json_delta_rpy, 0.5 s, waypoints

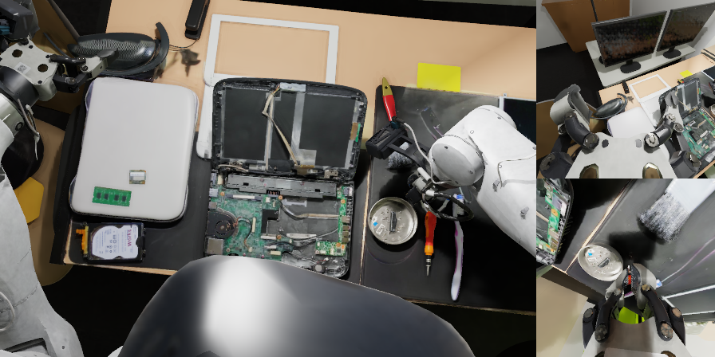R 419 -207 46, -11 7 -99, 83 -54 -13, 4. L 453 350 348, 93 -25 -26, -26 -97 0, 120. Camera 177 9 1024, 20 5 -98, 26 -97 0

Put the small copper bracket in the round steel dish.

{"right": {"position": {"x": -39.2, "y": 22.8, "z": 11.0}, "rotation": {"roll": -3.0, "pitch": -4.5, "yaw": -19.2}, "grip": 0.00}}
